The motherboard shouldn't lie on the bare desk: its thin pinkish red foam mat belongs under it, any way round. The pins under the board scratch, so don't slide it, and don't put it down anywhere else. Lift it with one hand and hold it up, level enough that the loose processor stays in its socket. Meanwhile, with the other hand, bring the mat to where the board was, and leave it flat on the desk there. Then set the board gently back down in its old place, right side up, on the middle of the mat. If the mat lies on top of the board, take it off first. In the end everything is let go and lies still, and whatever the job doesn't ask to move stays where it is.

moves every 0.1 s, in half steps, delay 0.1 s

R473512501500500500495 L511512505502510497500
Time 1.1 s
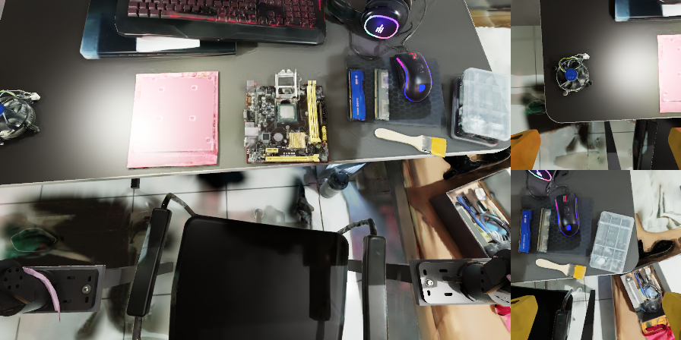C573 R615567310500589545600500501094 L389566306499589546600500503094

R446524501500500500495 L521524512506520495500
R422532500 L530536516508528491500
R445518498 L528520512510526492500
R451514500507510500500 L531512514516528491500
R447518502507512500500 L534512518517530490500
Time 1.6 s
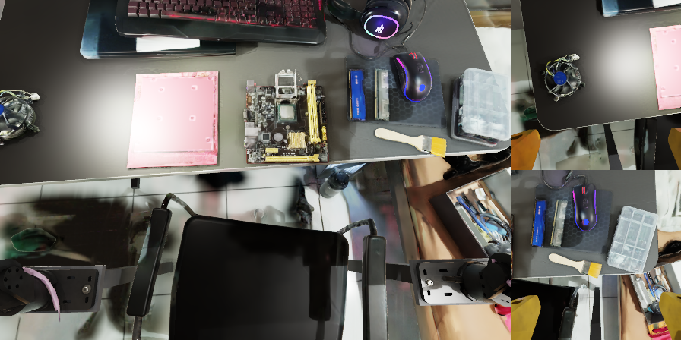C573 R603573310497590543600501505090 L392572308506589546600498493094

R430526503506510499500 L539524517515534489500
R449516504506508499500 L531514514513528492500
R455516505507512500491 L532514517514528490500
R449520506507512500491 L535514517517532490500
R432528504506510499495 L539524517516536487500
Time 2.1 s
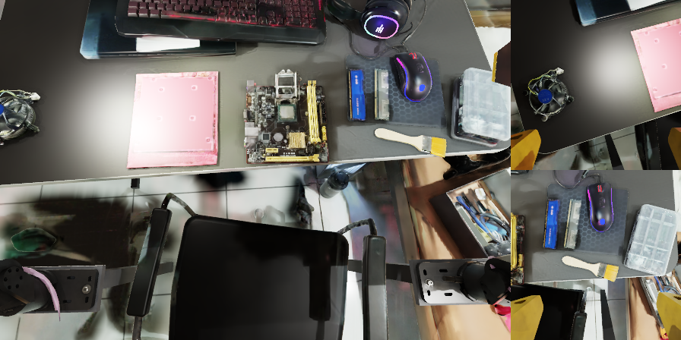C573 R591578310498590544600500504083 L397578311517586548597494477094

R449518504504510501500 L532514513514528490500
R453520509506512499500 L533510516515528489500
R447528510504512498500 L535514517515530489500
R432536507502510497500 L542524517516536487500
R449528506501508498500 L534518511512528489500
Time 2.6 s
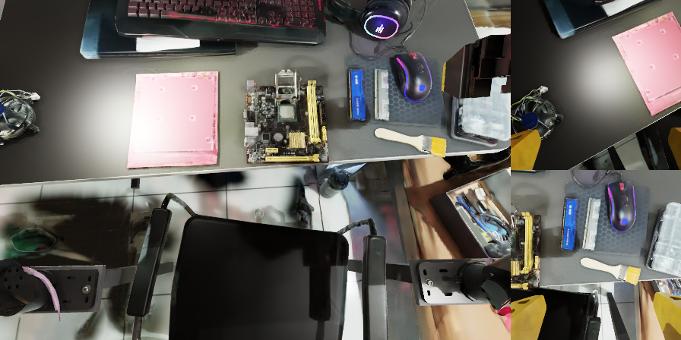C573 R577583310498589546600500504081 L402583314529582549592491461094

R453526509503512499492 L536518515512530489500
R447526510506512499492 L536520518514532487500
R429536507504508498495 L542532520512536486500
R448530505504508498500 L535526512509530487500
R451530507504510498495 L537522513509530487500
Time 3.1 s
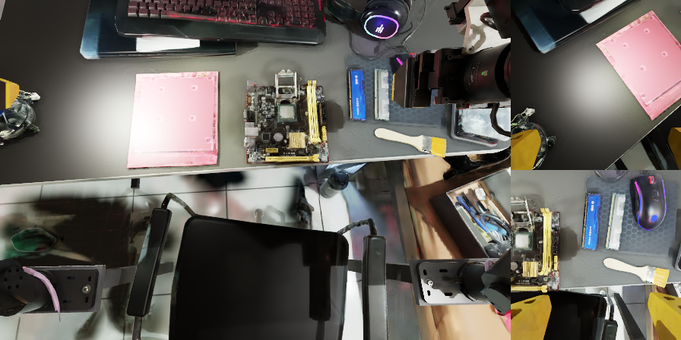C573 R563589310498589545600501504073 L406589316540578548584490446094

R447528507506510499495 L541520514512534486500
R429534507504508498500 L546530515513538485500
R447524507504506498500 L539524507509530487500
R446518511506508499500 L539522507510530485500
R440510512509508501500 L541520511513532485500
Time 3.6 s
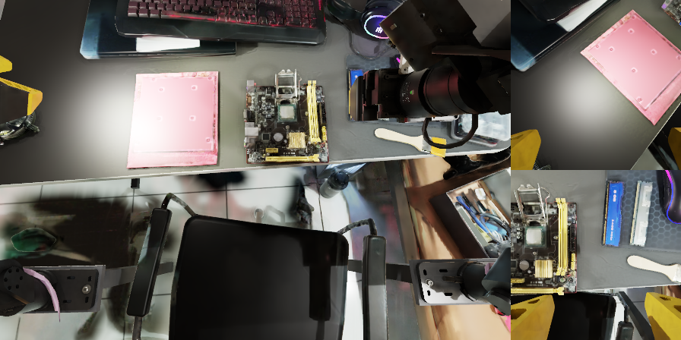C573 R552597309499590544600499503068 L410595319551574544573489433094

R423516512510506500500 L547530513511538484500
R443514509507506500500 L540524506507530486500
R444516510507508500491 L540522506509532484500
R440514512507508500491 L541520504511532484500
R423520512508506498500 L546528507511538484500
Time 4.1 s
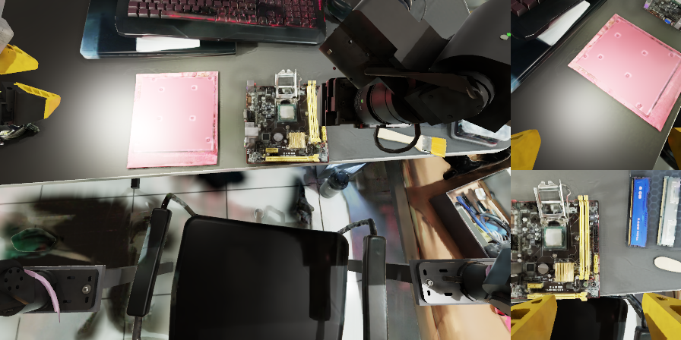C573 R539601310499589545600500502062 L415600322561570538561490421094

R441518508507504497500 L539522503507530486500
R447520507507506497500 L539520503509530484500
R443518509508506498500 L541518504510532482500
R425522509508506498500 L546526507511536481500
R445520506507504497500 L535516505509528484500
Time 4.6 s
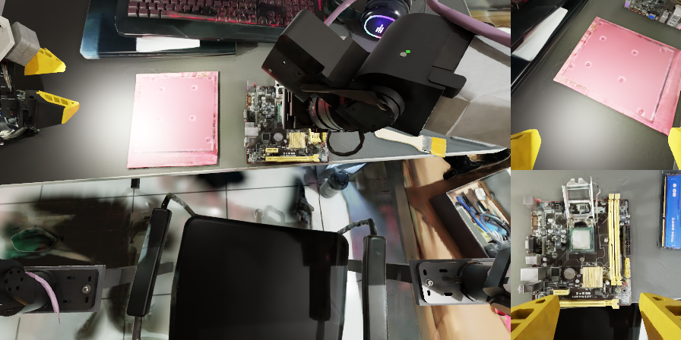C573 R525606311499589546600501501060 L421608324570565529545491411094

R449526504505504496493 L535512510513532482500
R448526508505506496493 L538512512515536481500
R443524509507506497500 L541518511514536480500
R447538502505504496500 L539534503511536481500
R460540499505504493500 L536534498509536480500
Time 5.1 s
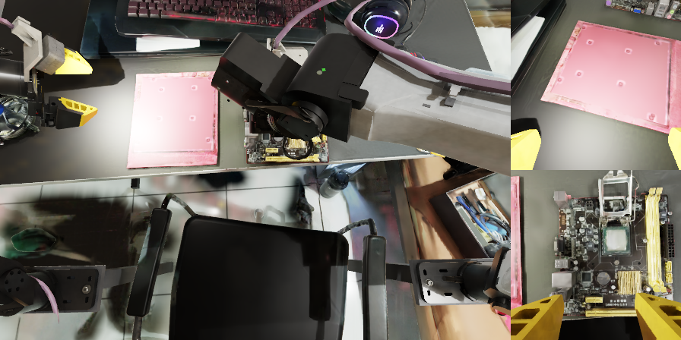C573 R512613312498588547600502501053 L425616328577561519527495404094

R463536504505504496500 L530532499509532480500
R472522505505504496500 L525518495505524482500
R479520505505504496500 L521510488504520483500
R485518504505504496500 L518506488501516484500
R488520504506502495500 L515508489499514484500
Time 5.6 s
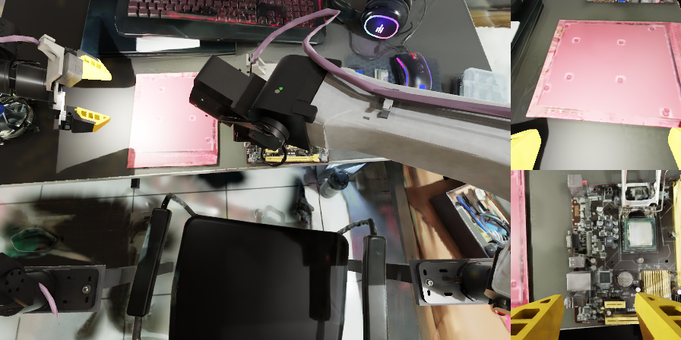C573 R506619311499588547600501500053 L428624329582557510511501401094

R489522502506502495500 L515510486496512485500
R489520502506502495500 L515506486495510487500
R488516504505502496500 L514502487495508487500
R489516505505502496500 L512502489493508485500
R489516505505502496500 L514504487493508485500
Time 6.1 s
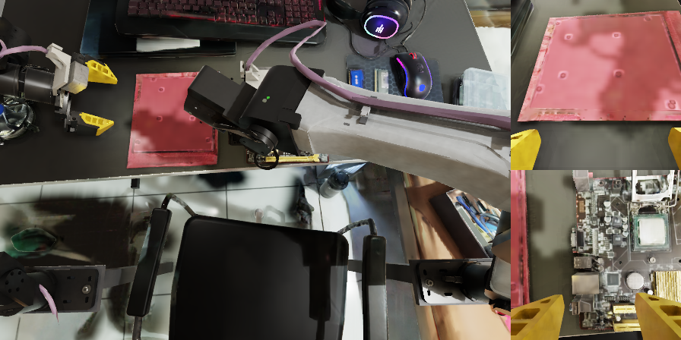C573 R503623311499588547600501500053 L428628329583556506505504400094

R493512503505502496500 L514500487491506484500
R494508501506502495500 L513494485490504486500
R497504501505502493500 L514488487490502486500
R499504502505502493500 L512486489490500486500
R502504501505502493500 L514486487489500488500
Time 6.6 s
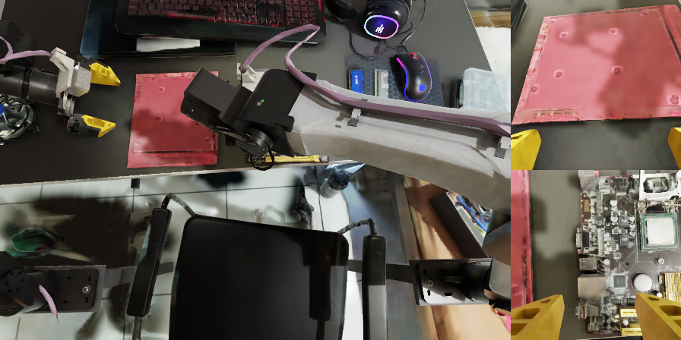C573 R502624312498588548600502500053 L428630329583555504501505400094

R507506500503502492500 L511488488489500488500
R506506499502500494500 L511490488490500490500
R504504501 L508494491493500493500
L505496493495500497500
L502498497
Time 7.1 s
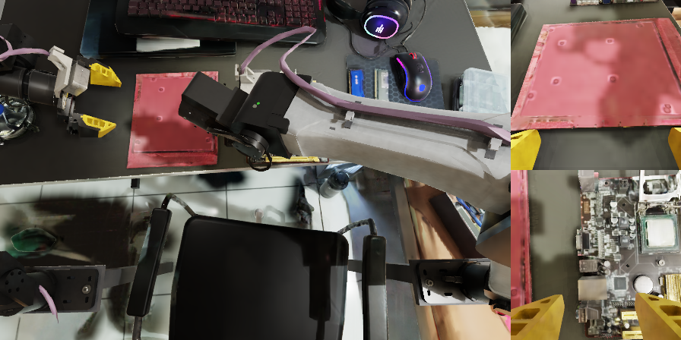C573 R502625312500587549600500499053 L430629328586551502502501400094

hold
hold
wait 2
R494518501 L503518495
R489532502 L508534491503500499500
R489534502 L507536490
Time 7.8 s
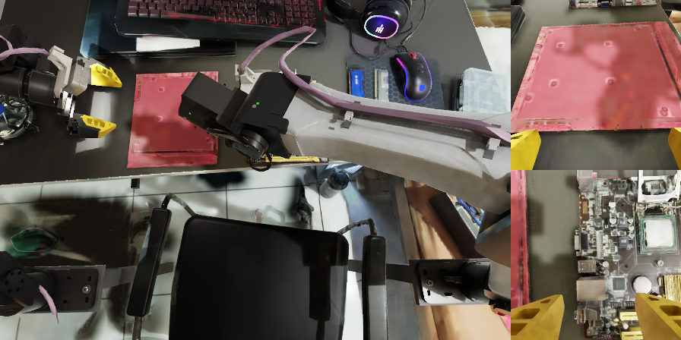C573 R502625312501587549600499499053 L430629327586550501501500400094

R491534503 L506536492
R492530504501498503500 L502530497
R492520504 L501520498
R498526503 L502520497
R502530501 L502518497
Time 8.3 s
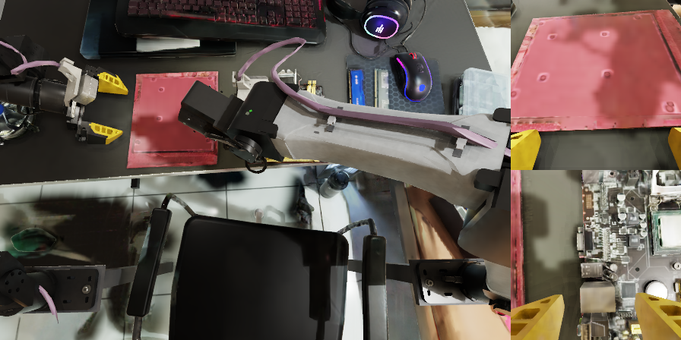C573 R500630313500587549600500499053 L431634326586550501501502400094

R503534502 L502518497
R506528502 L501514496
R504522501 L501516496
R506514502 L501518496
R506512502 L500522493
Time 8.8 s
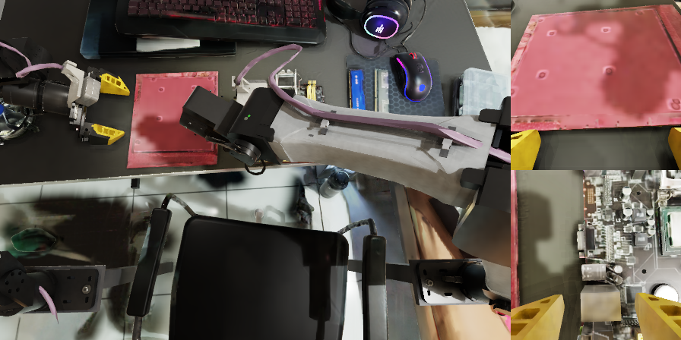C573 R500633313500587549600500500053 L431635327586550502501503400094

R507512500 L500524493
R507512500 L500520493
R507510500 L501514496
R502506501 L498512496
L499512494
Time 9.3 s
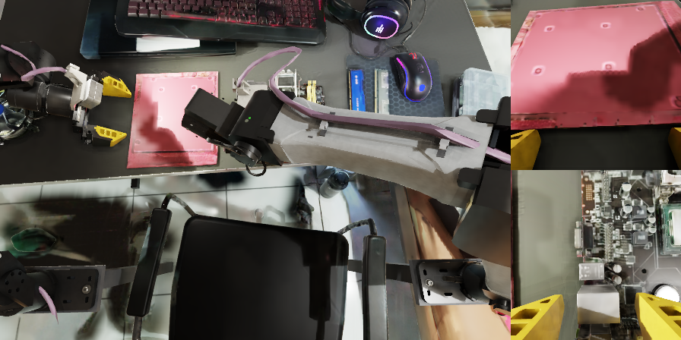C573 R500634313501587549600499500053 L431637326587550502501502400094

L499512494
L499512494
L498512496
L497510498
L497510498
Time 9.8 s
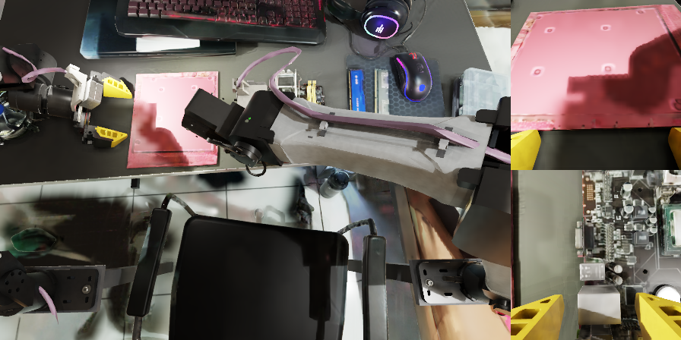C573 R500634313500587549600499501053 L432637326588548502502501400094

L497510498501500506500
L495510497503500507500
L494510498503502507500
L494508501503502507500
L494508501504502508500
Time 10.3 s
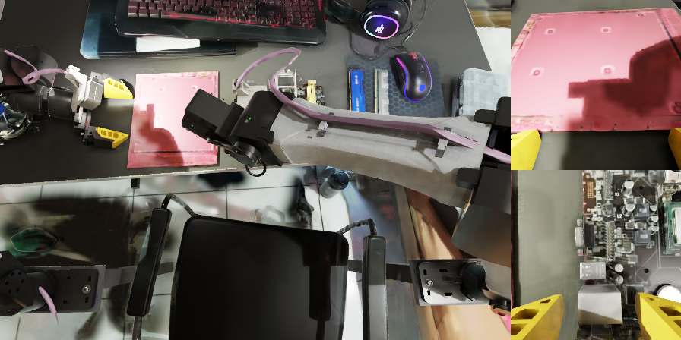C573 R500635313500587549600499501053 L432637326588547503503500400094

L493508500504502508500
L493508500504502508500
L493508500504502508500
L494508501504502508500
R500498500500500500460 L494508501504502508500
R500498500500500500460 L493508500503502507500
R500498500502500501465 L493508500503502507500
R500498500500500500473 L494508501504502508500
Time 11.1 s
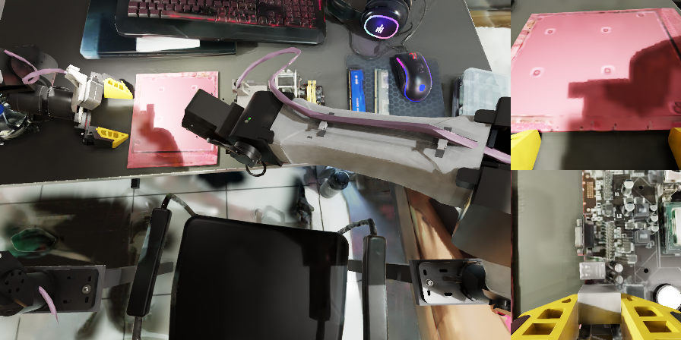C573 R500635313500587549600499501027 L432637326588547503503500400094

R502500501500500500473 L494508501504502508500
R502498501500500500473 L494508501503502507500
R501490498 L494506501503502507500
R500482500 L494508501503502507500
R500460500 L494508501503502507500
R499438502 L494506501503502507500
R502410501 L494508501503502507500
R505388506506500502490 L494506501503502507500
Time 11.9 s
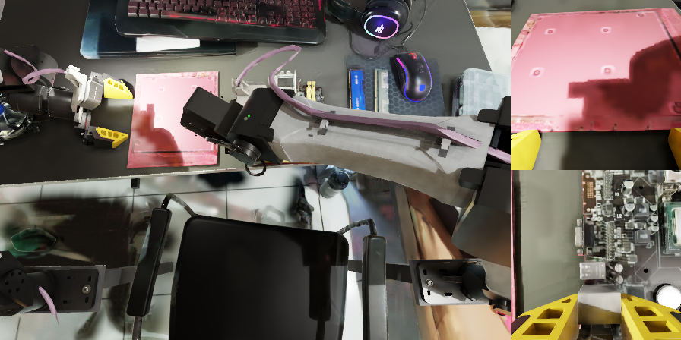C573 R500633311500589546600499501027 L432637326588547503503500400094

R528376512510502502490 L494506501503502507500
R550370515513502502490 L494506501503502507500
R572378516515502503490 L494506501503502507500
R582386518517502504490 L494506501503502507500
R577402519517502504490 L494508501503502507500
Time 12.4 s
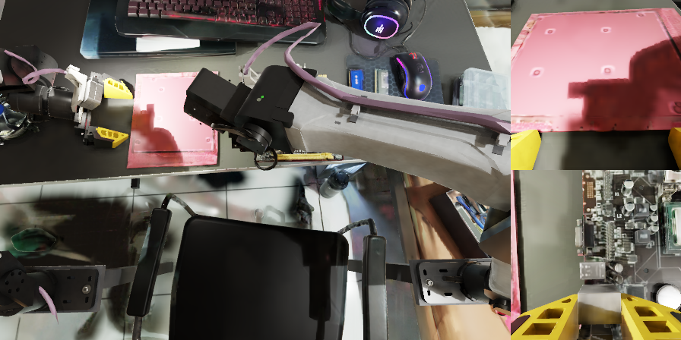C573 R506624310502590543600497501027 L432637326588547503503500400094

R546420522515500506490 L494508501503502507500
R534430521515498506490 L494506501503502507500
R529436518517498507490 L494506501503502507500
R533434516517498507490 L494508501503502507500
R528426519518500510490 L494508501503502507500
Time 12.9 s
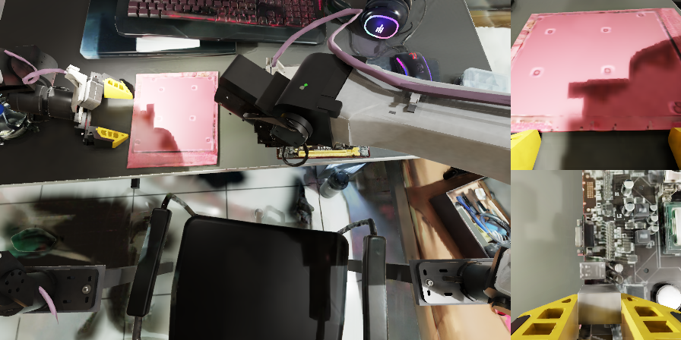C573 R516621310504591542600496501027 L432637326588547503503500400094

R523424523518500510490 L494506501503502507500
R520426524518500510490 L494506501503502507500
R520432521519500508490 L494506501503502507500
R521434519519500508490 L494506501503502507500
R518434520519500508490 L494506501503502507500
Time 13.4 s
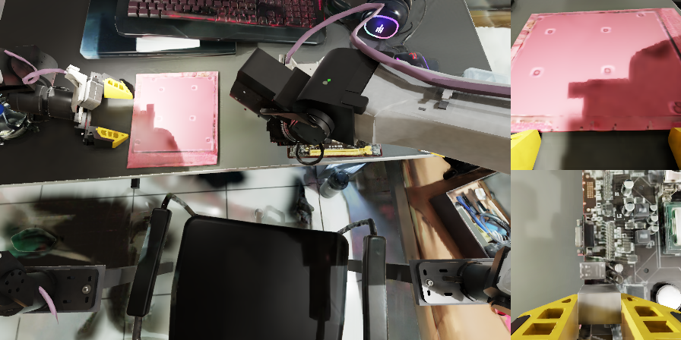C573 R520619310503591542600496501027 L432637326588547503503500400094

R512434521519500508490 L494506501503502507500
R507434522519500508490 L494506501503502507500
R504436522519500508490 L494506501503502507500
R505438521519500508490 L494506501503502507500
R505438521519500508490 L494506501503502507500
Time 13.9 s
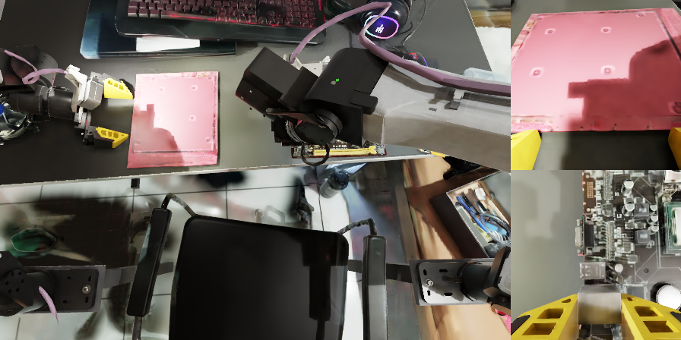C573 R522619310503591542600496502027 L432637326588547503503500400094

R505438521519502508490 L494506501503502507500
R505442521517502507490 L494506501503502507500
R504456519514502505490 L494508501503502507500
R503476517510502500490 L494506501503502507500
R499490512506502499490 L494506501503502507500
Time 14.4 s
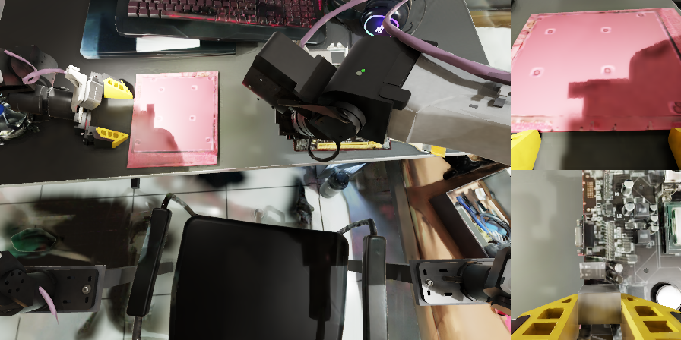C573 R522612311500589547600500501027 L432637326588547503503500400094

R497494508 L494506501503502507500
R495496504 L494508501503502507500
R496500502 L494506501503502507500
R497504501 L494506501503502507500
R498506499 L494506501503502507500
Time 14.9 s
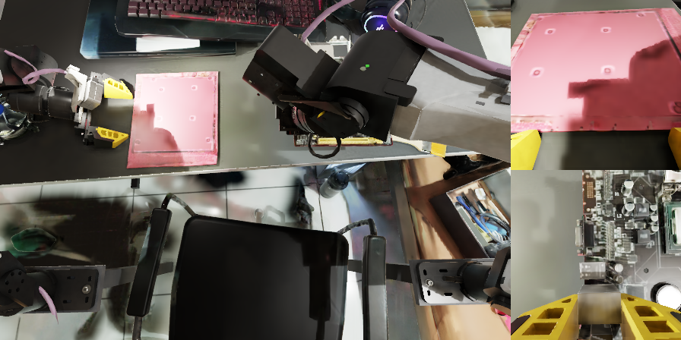C573 R522610313500587549600500501027 L432637326588547503503500400094

R501506498 L494508501503502507500
R501508498 L494506501503502507500
R501508498 L494506501503502507500
R501508498 L494508501503502507500
R501508498 L494506501503502507500
R501508498 L494506501503502507500
R501506498 L502504501504502508500
R501506498 L512502501504502508500
R501506498 L524502500504502508500
R498506499 L537502499501502506500
R498504499 L546502498
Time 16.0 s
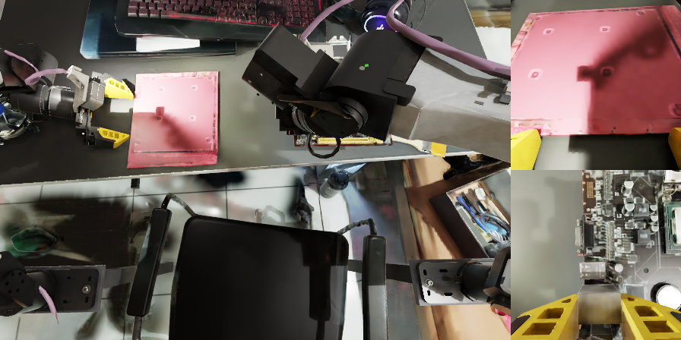C573 R522610313500587549600500501027 L434637325587549503502501400094

L548502501
L548502501
L547502503
L547502503
L548502504500500500500
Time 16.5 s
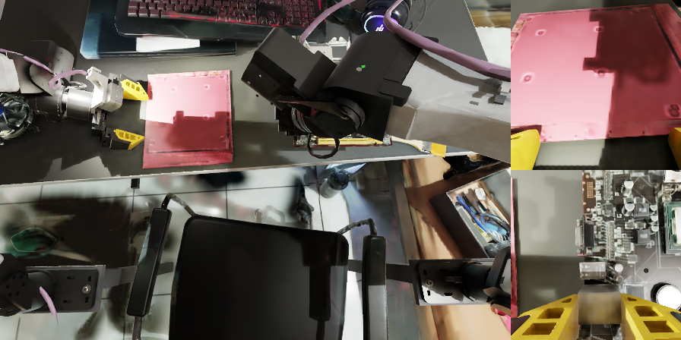C573 R522611313500588548600499501027 L442637324587550501501501400094

L548502504
L548502501
L546504500
L547504499
L547504499
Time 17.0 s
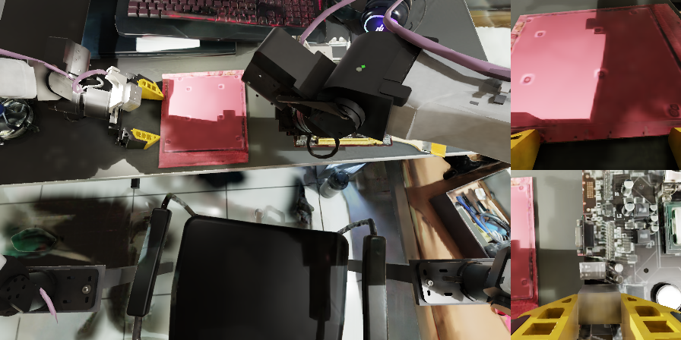C573 R522611313500588548600499501027 L451637325587550501500502400094

L548504497
L547504496499500502500
L545504495
L531506494
L529506493
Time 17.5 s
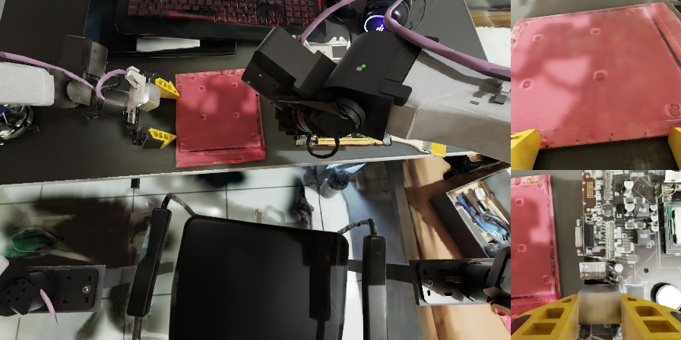C573 R522611313500588548600499501027 L459637325587550501499504400094

L527506492494500501500
L528506491494500501500
L522508489493500500500
L520508489493500500500
L518508488493500500500
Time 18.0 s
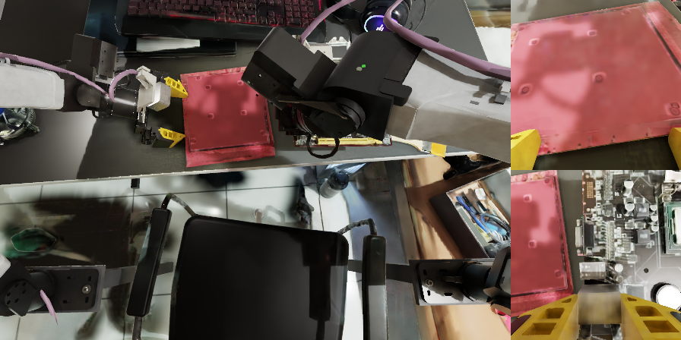C573 R522611313500588548600499501027 L464637325587550502500505400094

L522508489493500500500
L525508485490500500500
L522508486490500500500
L515510486490500500500
L509510484488502499500
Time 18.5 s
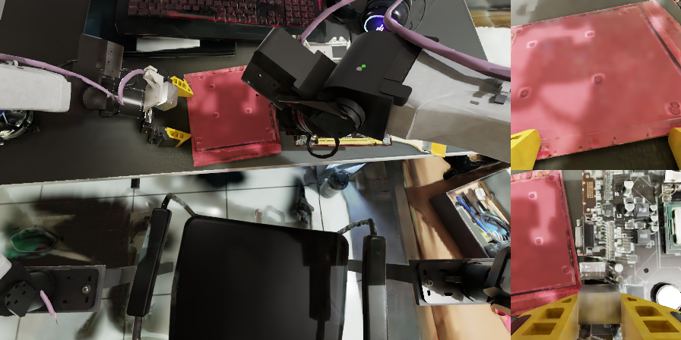C573 R522611313500588548600499501027 L467637326586550503500506400094

L506510485488502499500
L506510485488502499500
L506510485488502499500
L506508485488502499500
L505508486491502499500
L504508488491502499500
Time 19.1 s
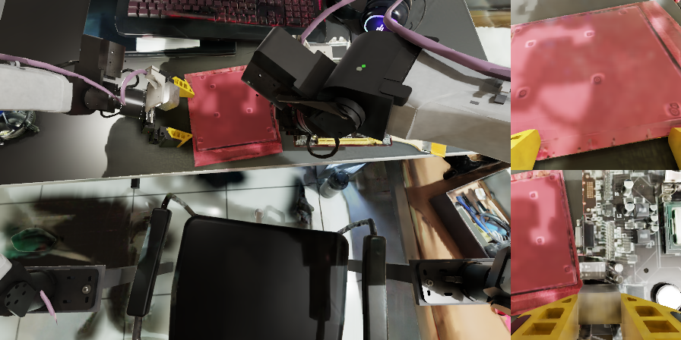C573 R522611313500588548600499501027 L467637325586550503500505400094

L501506491
L500506493
L500504493
L500504493
L500504493
L500504493
L500504493
L500504493
L499504494
L499504494
L499504494
L505504496496490499500
L512502501494480501500
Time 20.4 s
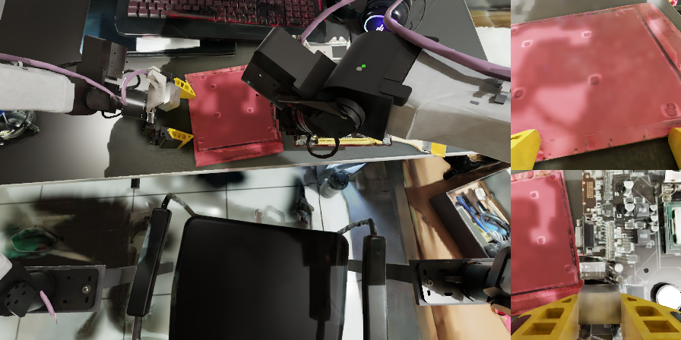C573 R522611313500588548600499501027 L468637325587550502500503400094

L520504502494486501500
L527502504495494504500
L530504506495502504500
L530504509495506504500
L530504506493508503500
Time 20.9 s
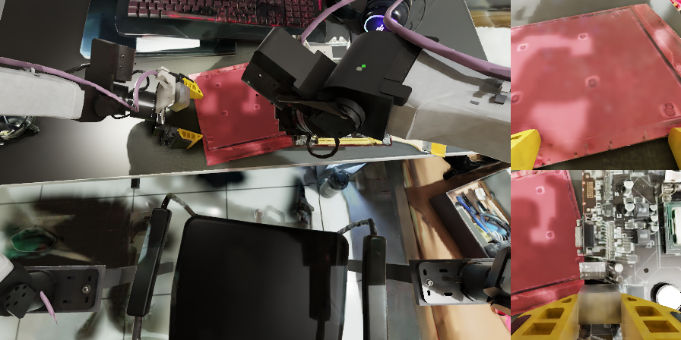C573 R522611313500588548600499501027 L473637325587549503502503400094

L528504502493510503500
L526504498494510501500
L528504495494512501500
L529504493494512501500
L530504492494514501500
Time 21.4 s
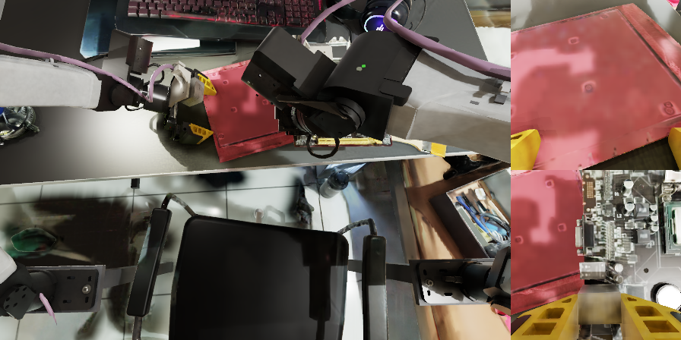C573 R522611313500588548600499501027 L480637327587549498495503400094

L528504491494514501500
L528504491494514501500
L528504491494514501500
L530504489494514501500
L531504487494514501500
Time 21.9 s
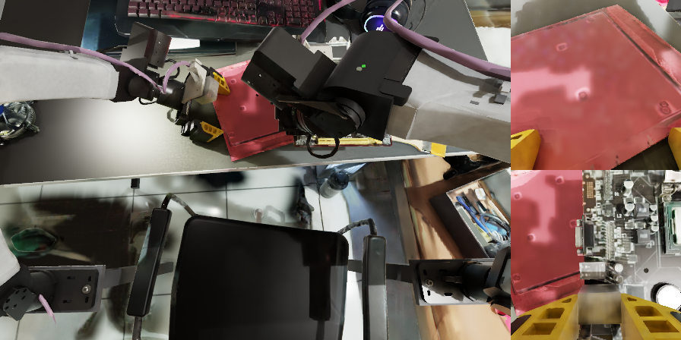C573 R522611313500588548600499501027 L486637327586550490487503401094

L529506486493514503500
L529506486493514503500
L529506486494514501500
L527506485494514501500
L527506485494516501500
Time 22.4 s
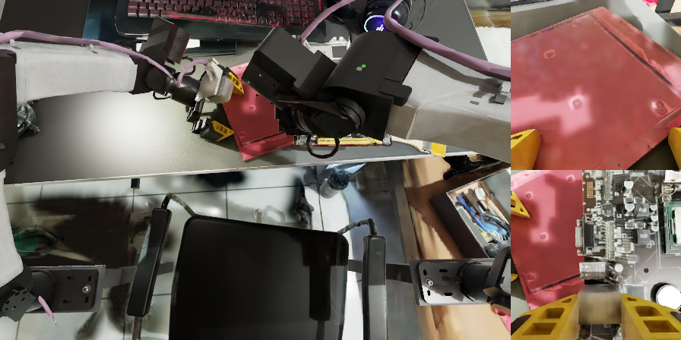C573 R522611313500588548600499501027 L493637327585550482478503403094

L517506485493512503500
L506504487493506503500
L498504489494502501500
L495504489494502501500
L488500492494502501500
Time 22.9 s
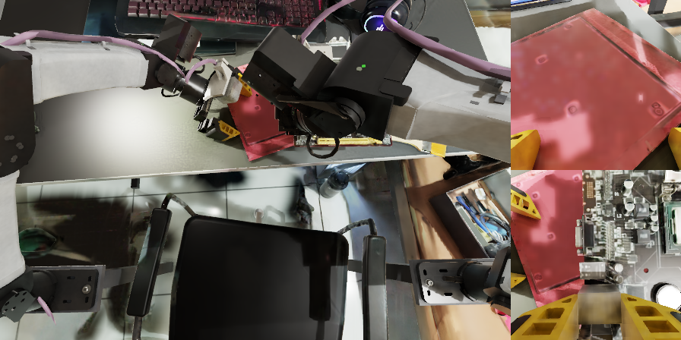C573 R522611313500588548600499501027 L496637326584550478473503404094

L480494494494502501500
L467476499
L452460503494500501500
L433438509494498501500
L414418518494496501500
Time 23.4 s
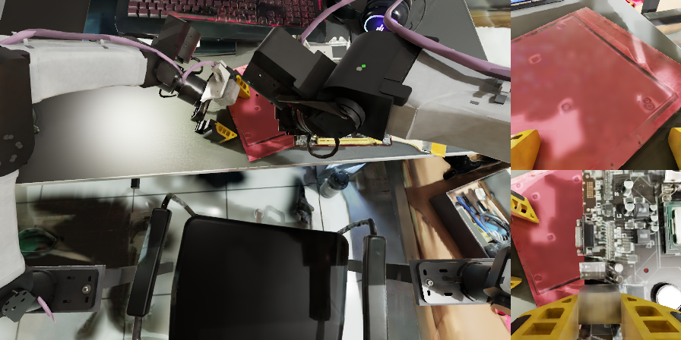C573 R522611313500588548600499501027 L494637325582551475470503405094

L430418520496494499500
L459422520499496494500
L487426515505498489500
L500426517509500487500
L504426519510498485500
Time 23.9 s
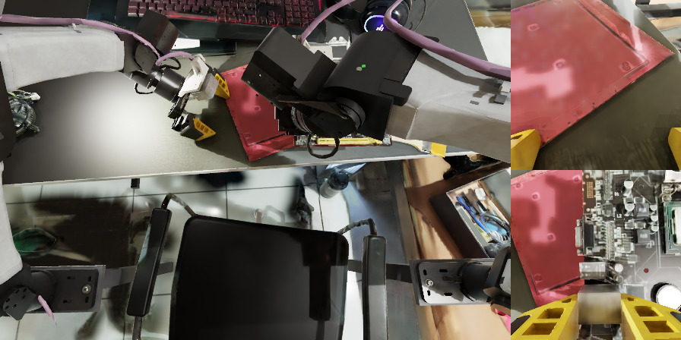C573 R522611313500588548600499501027 L483636325579555473472494404094

L506426519510498485500
L508430520511498484500
L508440520510498485500
L506460516506498487500
L503482509501498491500
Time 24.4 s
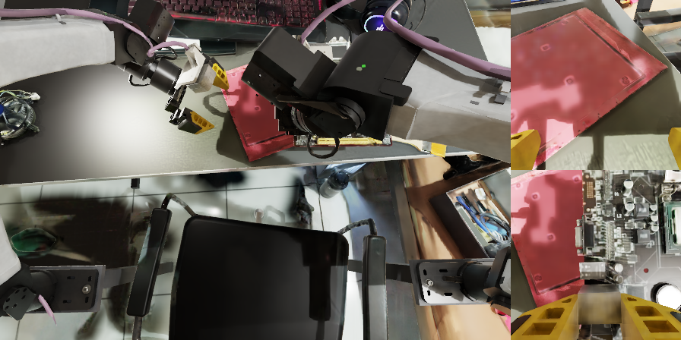C573 R522611313500588548600499501027 L484628326581553475471500404094

L502498504
hold
L501506498
L499506497
L499508497
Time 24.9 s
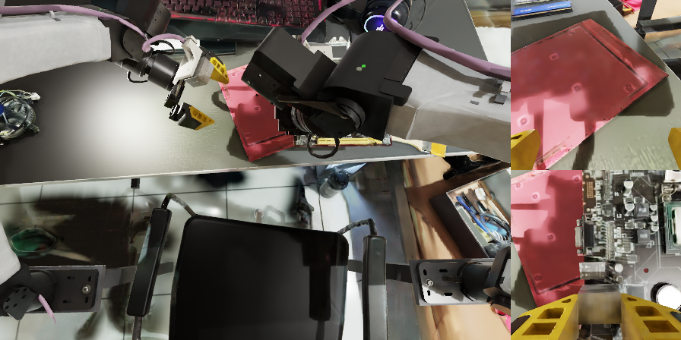C573 R522611313500588548600499501027 L484626327583550476472500404094

L498508496
L498508496
L498508496
L498508496
L498508496
L499506497
L498504499
